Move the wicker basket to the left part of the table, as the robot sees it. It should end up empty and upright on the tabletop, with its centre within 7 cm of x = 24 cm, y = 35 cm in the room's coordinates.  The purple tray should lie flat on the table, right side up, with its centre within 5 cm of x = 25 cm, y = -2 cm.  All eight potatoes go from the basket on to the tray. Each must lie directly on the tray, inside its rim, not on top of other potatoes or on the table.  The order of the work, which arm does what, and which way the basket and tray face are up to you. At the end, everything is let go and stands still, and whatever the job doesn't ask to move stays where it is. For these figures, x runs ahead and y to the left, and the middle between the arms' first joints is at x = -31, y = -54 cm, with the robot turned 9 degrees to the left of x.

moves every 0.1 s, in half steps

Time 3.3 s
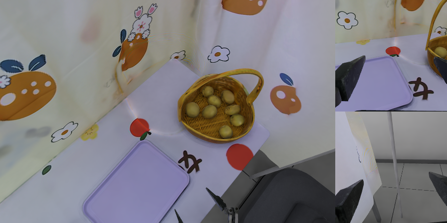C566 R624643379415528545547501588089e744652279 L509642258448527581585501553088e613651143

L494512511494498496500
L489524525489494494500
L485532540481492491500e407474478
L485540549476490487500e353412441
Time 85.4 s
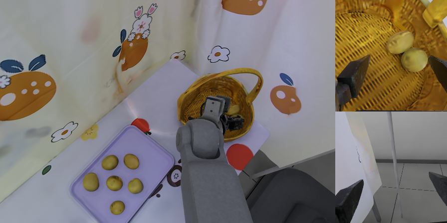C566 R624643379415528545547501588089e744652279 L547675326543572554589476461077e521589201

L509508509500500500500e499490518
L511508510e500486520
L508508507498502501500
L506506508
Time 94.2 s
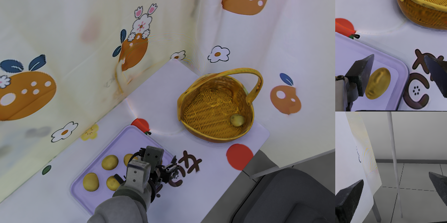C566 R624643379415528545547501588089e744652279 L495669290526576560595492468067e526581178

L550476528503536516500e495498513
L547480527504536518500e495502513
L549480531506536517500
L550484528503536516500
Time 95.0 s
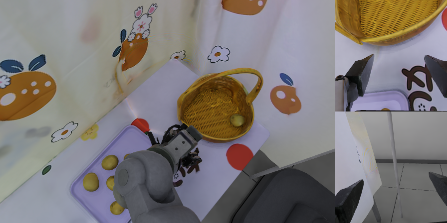C566 R624643379415528545547501588089e744652279 L514664299535581547565515426067e524578186

L548492524504536518500e495500522
L548494524504536518495e495502522
L551494525505536515500
L550498523503536516500
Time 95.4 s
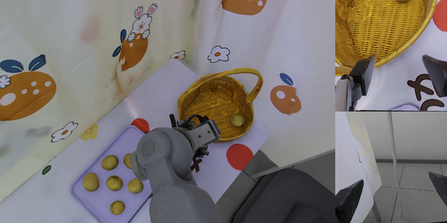C566 R624643379415528545547501588089e744652279 L523664303535585540542524412062e523577191

L549500522504536518500
L551498525504538518500
L551500525503536516500
L551502525503536516500
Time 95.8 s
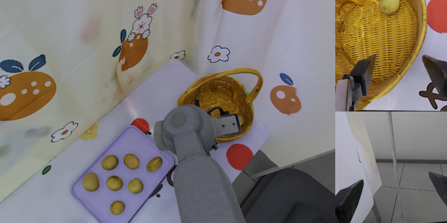C566 R624643379415528545547501588089e744652279 L532664308533588532515529405062e523575198

L548504524504536518500e497504537
L551506525504536518500e498506538
L556508527503538516500
L556514527503538516500
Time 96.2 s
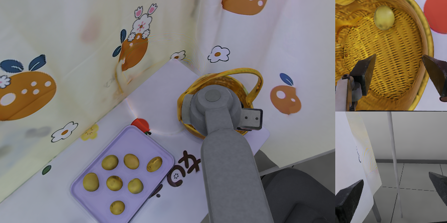C566 R624643379415528545547501588089e744652279 L541666313529592526486531406062e523575205

L554516528503536516500
L553520524502532514500
L547518521501528513500
L536516517502524510500e501514530
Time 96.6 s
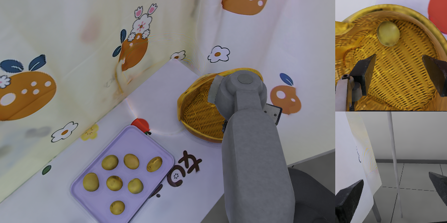C566 R624643379415528545547501588089e744652279 L550669317524595522463530412062e523574214

L523510512502514504500e499516518
L519510509501510502500
L515512509500510504500
L516512510500510504500
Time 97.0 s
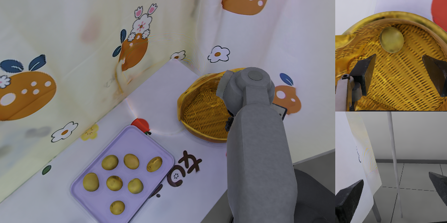C566 R624643379415528545547501588089e744652279 L553672319523595520455529416062e523576217

L515510509502508504500
L512510508502508504500
L513510505501508502500
L516510506501508502500
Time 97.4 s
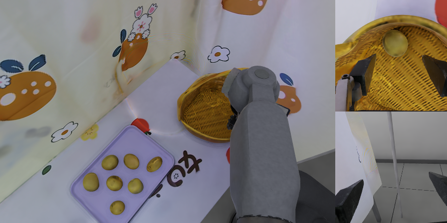C566 R624643379415528545547501588089e744652279 L555673320521596520450528418062e523576220

L511508504
L508504503
L503502501
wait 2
L508522507497496499500
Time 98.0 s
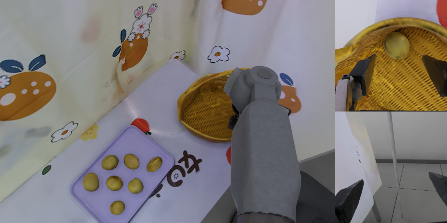C566 R624643379415528545547501588089e744652279 L556675321521596520449528419062e524577221

L513542514497492497500
L513556514497490497500
L508556514497490497500
L509546509
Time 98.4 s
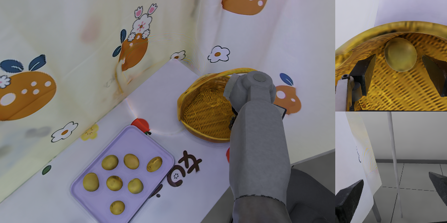C566 R624643379415528545547501588089e744652279 L559685324522596519454527415062e524582226

L506536508
L502520504500500500467e500522504
L501510502500500500467e498516501
L499500503500500500476
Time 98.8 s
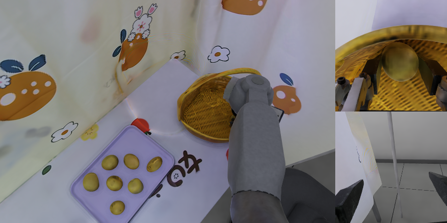C566 R624643379415528545547501588089e744652279 L560689324522596518454527415045e524585228

L496498502500498500485
L492478493500494500485
L489456485500488500485
L471430474501480502490
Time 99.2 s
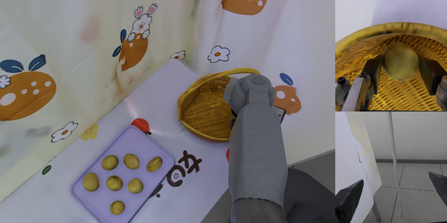C566 R624643379415528545547501588089e744652279 L558683321521596519460526412045e523583223

L458418466501476502490
L435424463503472501490e491484421
L421434466503470501490e493496422
L422454474502470499490
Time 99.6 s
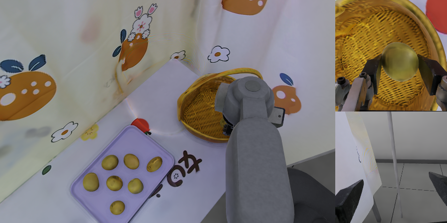C566 R624643379415528545547501588089e744652279 L544670314516596523479527406045e522579210

L429468484502474499490
L431474487500476500490
L453482493500484500490
L452486495500484500490
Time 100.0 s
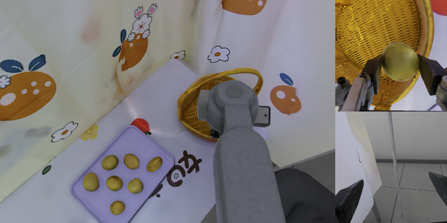C566 R624643379415528545547501588089e744652279 L533666312513596525492527404045e522578204

L439488492500478500490
L419486491501472502490
L420490492501474502490
L422492493500474500490e500512489
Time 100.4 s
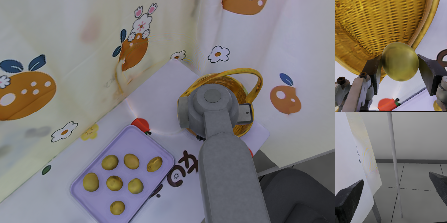C566 R624643379415528545547501588089e744652279 L519664310508596527508527404045e522578201

L422494493500474500490e499514492
L421498496502474499490
L423500495502474499490
L421502494500472500490
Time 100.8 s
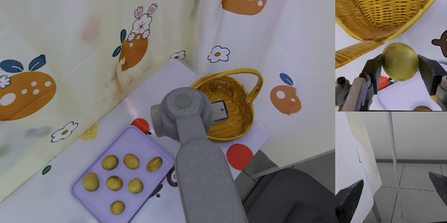C566 R624643379415528545547501588089e744652279 L504664309503596529525527407045e522580201

L450500496500482500490
L451504498500484500490
L440508499500482500490
L421510496500476500490
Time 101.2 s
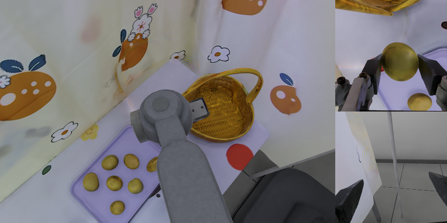C566 R624643379415528545547501588089e744652279 L493665308499596529537527411045e522581202

L451506498500484500490
L453512499500486500490
L441518500502482499490
L423522495500478500490
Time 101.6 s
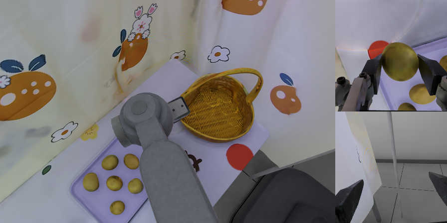C566 R624643379415528545547501588089e744652279 L482668308496596529547527416045e521583205

L449512494500486500490
L457518497500490500490
L448530497500488500490
L434540495500486500490
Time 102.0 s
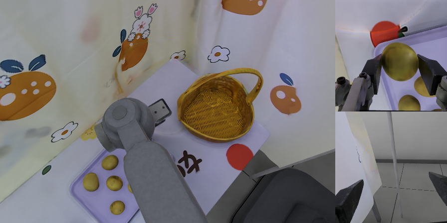C566 R624643379415528545547501588089e744652279 L472673307494596528554527420045e521586210

L441550491500490500490
L452560491
L467552491
L479544492e501534513
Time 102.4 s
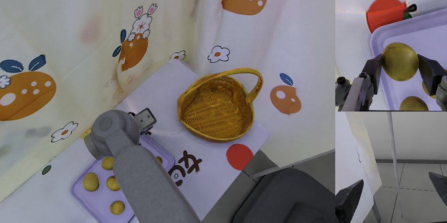C566 R624643379415528545547501588089e744652279 L464683305493596527556527422045e522591214

L483540497e501532508
L494534501
L496524500
L496510500502500499515
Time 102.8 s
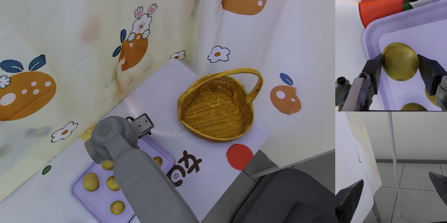C566 R624643379415528545547501588089e744652279 L462689305493596528557527422045e522595216

L498502501500500500515
L499498503500500500513
L502498504500500500505
L501484497
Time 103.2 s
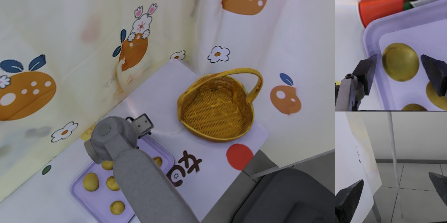C566 R624643379415528545547501588089e744652279 L462689305493596528557526422059e522595215

L504468494
L504448489
L508436488
L506456495
